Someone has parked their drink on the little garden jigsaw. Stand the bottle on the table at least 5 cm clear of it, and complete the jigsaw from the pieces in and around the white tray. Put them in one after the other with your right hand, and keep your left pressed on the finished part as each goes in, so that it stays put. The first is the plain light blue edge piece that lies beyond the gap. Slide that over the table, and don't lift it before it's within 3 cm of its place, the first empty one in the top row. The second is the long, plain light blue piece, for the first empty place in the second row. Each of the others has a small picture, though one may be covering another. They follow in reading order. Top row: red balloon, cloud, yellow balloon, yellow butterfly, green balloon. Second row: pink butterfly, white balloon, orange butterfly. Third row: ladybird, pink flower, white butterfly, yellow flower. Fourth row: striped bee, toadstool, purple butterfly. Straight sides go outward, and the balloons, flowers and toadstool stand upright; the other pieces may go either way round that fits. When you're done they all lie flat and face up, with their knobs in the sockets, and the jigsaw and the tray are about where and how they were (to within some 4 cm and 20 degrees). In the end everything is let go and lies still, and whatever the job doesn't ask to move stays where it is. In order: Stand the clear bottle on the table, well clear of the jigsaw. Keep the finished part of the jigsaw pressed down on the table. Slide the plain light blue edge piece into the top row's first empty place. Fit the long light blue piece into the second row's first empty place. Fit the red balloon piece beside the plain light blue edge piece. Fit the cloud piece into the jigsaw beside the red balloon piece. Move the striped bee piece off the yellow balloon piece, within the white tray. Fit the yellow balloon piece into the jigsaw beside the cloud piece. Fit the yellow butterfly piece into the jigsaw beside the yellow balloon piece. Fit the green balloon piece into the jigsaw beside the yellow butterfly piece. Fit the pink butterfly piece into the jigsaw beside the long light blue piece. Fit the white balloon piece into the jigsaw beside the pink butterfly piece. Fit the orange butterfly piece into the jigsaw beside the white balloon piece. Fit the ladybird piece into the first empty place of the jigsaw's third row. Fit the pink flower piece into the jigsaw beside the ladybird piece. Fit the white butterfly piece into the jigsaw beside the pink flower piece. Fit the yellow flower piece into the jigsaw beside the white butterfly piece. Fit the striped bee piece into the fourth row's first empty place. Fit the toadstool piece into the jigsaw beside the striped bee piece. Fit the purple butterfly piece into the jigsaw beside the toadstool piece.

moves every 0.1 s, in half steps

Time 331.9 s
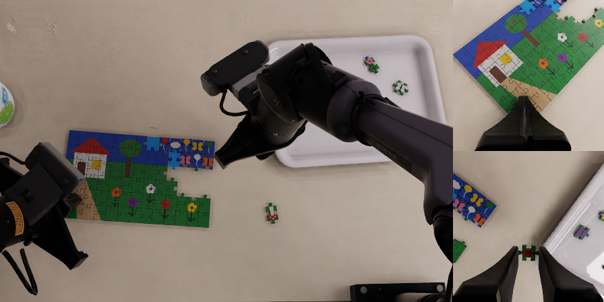C572 R533697311502600501584498555023 L471706294541585532564498423000

R432492482498522503500 L490508493
R432494482499522502500 L491508492
R424494479499524502500 L491508492
R415494475499528502500 L490508493
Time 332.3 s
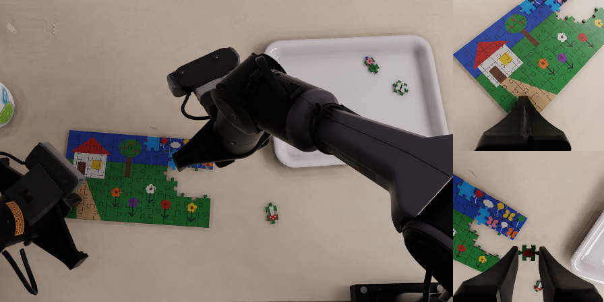C572 R521697308501600501590498544023 L471706294541585532564498423000

R433494480497522501500 L490508493
R434492479497524501500 L490508493
R427492479497526501500 L491508492
R419492476499528502500 L491508492
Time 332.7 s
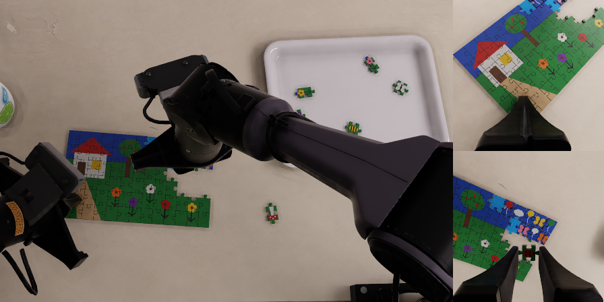C572 R510697305501600501595498531023 L471706294541585532564498423000

R437492478499520502500 L490508493
R449504482497524501500 L490508493
R459512486497528501500 L490508493
R463514487497530501500 L491508492
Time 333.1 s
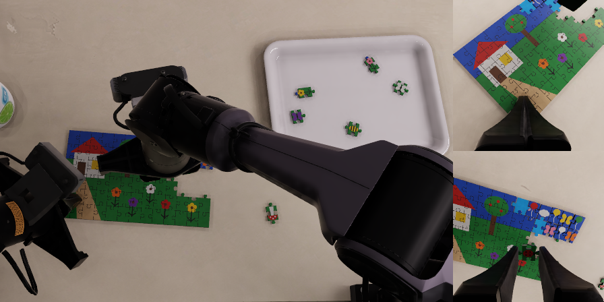C572 R502699302502600500598498518023 L471706294541585532564498423000

R477516491499528502500 L491508492
R488516496499526502500 L490508493
R494514501499524502500 L490508493
R497514501501522503500 L490508493
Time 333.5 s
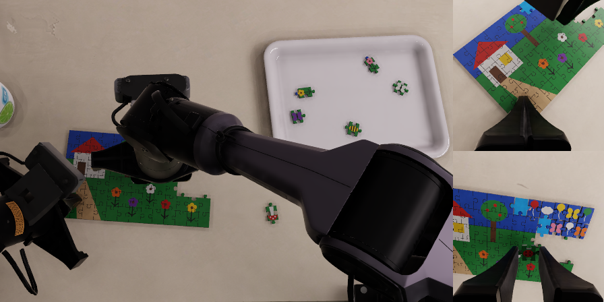C572 R500702302502600500600498504023 L471706294541585532564498423000

R500510500499514502500 L491508492
R504510501499512502500 L491508492
R506510502499512502500 L490508493
R509512504499516502500 L490508493
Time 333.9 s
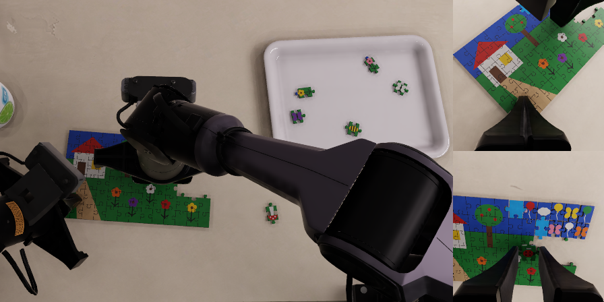C572 R501704302501600500600499498023 L471706294541585532564498423000

R507508505500514500500 L490508493
R505504503498508499500 L491508492
L491508492
L490508493
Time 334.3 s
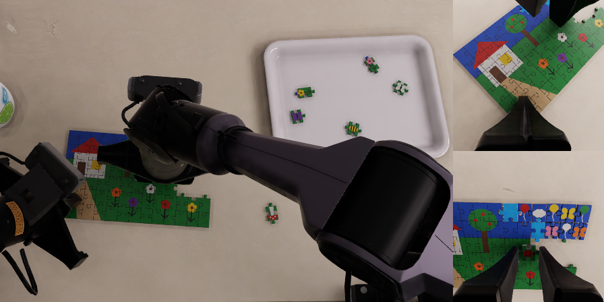C572 R502705302501600500600499493023 L471706294541585532564498423000

L490508493
L490508493
L490508493
L491508492
L491508492
L490508493
L490508493
L490508493
L491508492
L491508492
R503506499500502500500 L490508493
R507510500500504500500 L490508493
R507510500 L490508493
R511510498 L491508492
R517512497 L491508492
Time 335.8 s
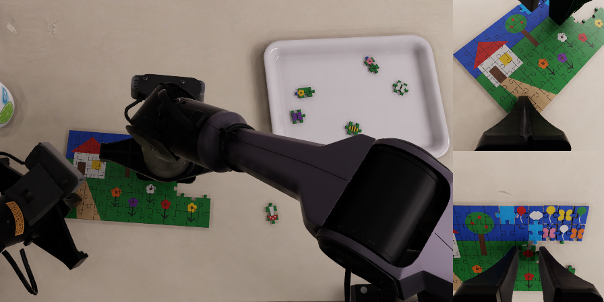C572 R503705303502600499600498492023 L471706294541585532564498423000

R515512496 L490508493
R509508497 L490508493497500505500
R504504498 L490508493
L491508492
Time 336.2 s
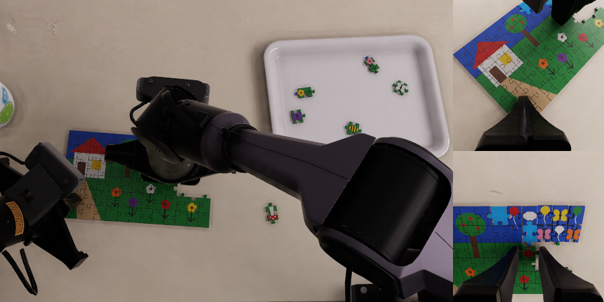C572 R504707302502600499600498491023 L471706294541585532564498423000

L490508493
L490508493
L490508493495500504500
L490508493
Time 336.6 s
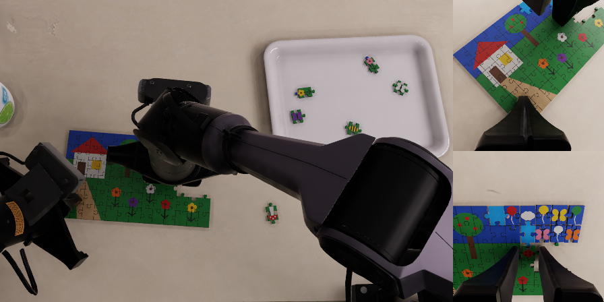C572 R504707302502600499600498491023 L471706294541585532564498423000

L491508492
L491508492
L491508492
L490508493
L490508493
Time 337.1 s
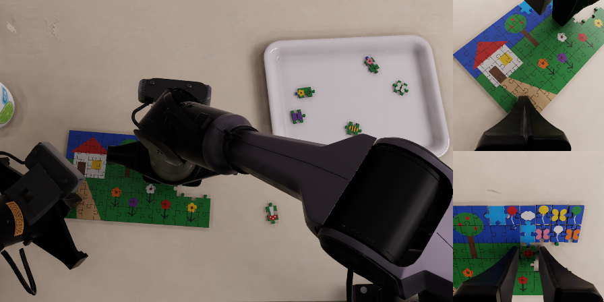C572 R504707302502600499600498491023 L471706294541585532564498423000

L490508493
L491508492
R492494502 L491508492
R484492501 L490508493
R479490502 L490508493
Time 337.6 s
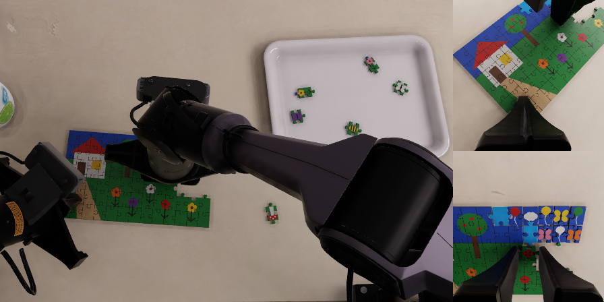C572 R503706303501600500600499491023 L471706294542585532564498423000

R482492502 L490508493
R490498498 L491508492497500505500
R495502497 L491508492497500505500
R501506496 L490508493497500505500
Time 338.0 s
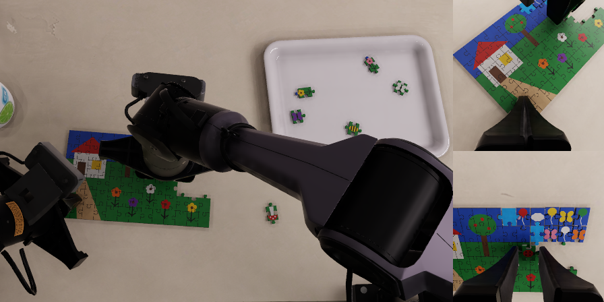C572 R502705303500600500600500491023 L471706294541585532564498423000

R505508496 L490508493
R509510494 L490508493497500505500
R513514495 L490508493
R513512495 L490508493
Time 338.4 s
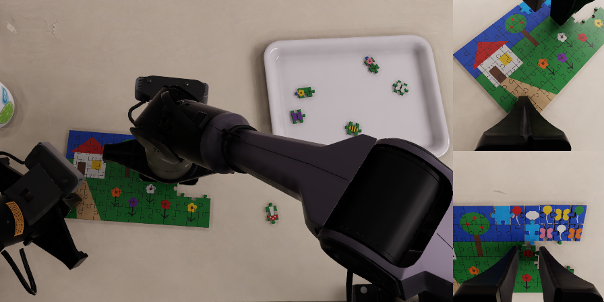C572 R503706302502600499600498491023 L471706294541585532564498423000

R507506500 L490508493
R503504502 L490508493
L490508493497500505500
L490508493497500505500
L490508493
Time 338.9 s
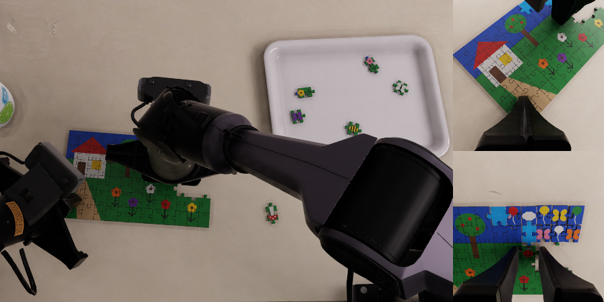C572 R504707302502600499600498491023 L471706294541585532564498423000

L490508493
L490508493
L490508493
L490508493
L490508493
L490508493
L490508493
L490508493497500505500
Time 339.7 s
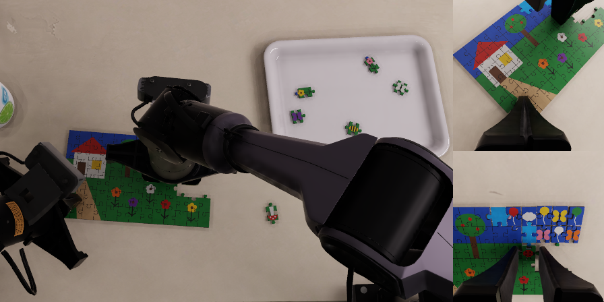C572 R504707302502600499600498491023 L471706294541585532564498423000

R501500498500500500514 L490508493
R500500500500500500505 L490508493
L490508493497500505500
L490508493
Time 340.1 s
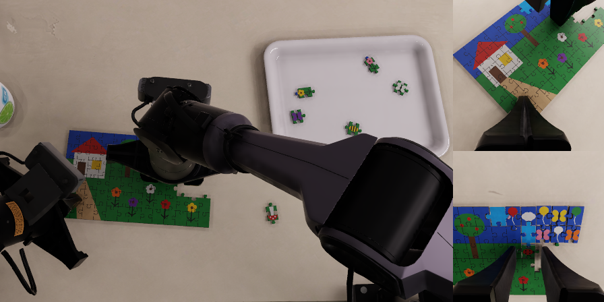C572 R504707302502600499600498491028 L471706294541585532564498423000

L490508493497498505500
L490508493
L490508493
R500484500 L490508493
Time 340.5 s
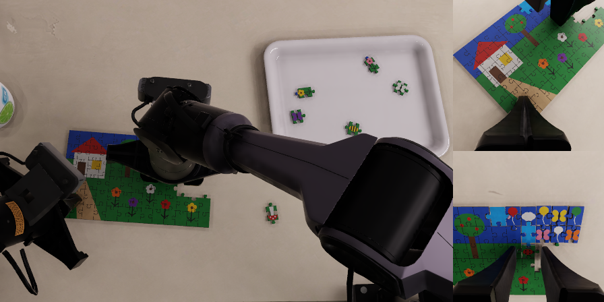C572 R504707302502600499600498491028 L471706294541585532564498423000

R500468500 L490508493495500504500
R513446509502494501500 L490508493
R527428517502486501500 L491508492495500504500
R549444531502484501493 L491508492
